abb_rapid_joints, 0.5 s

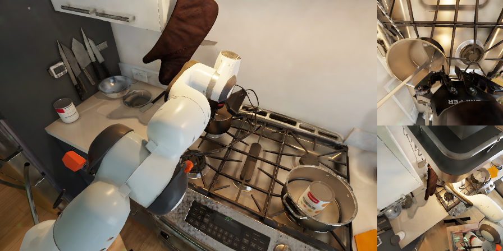R joints -10 41 43 -71 -18 106 -90, 683 265 140, -6 16 -98, -89 -46 -2, 38. Camera 214 -251 788, 40 59 -70, 82 -57 -1
MoveAbsJ [-10.4,41.1,43.1,-71.3,-17.9,105.9,-89.7], vmax, fine, tool0;
g_MoveTo 38.2;

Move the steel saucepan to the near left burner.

MoveAbsJ [-11.3,41.0,43.1,-74.5,-18.1,110.3,-89.5], vmax, fine, tool0;
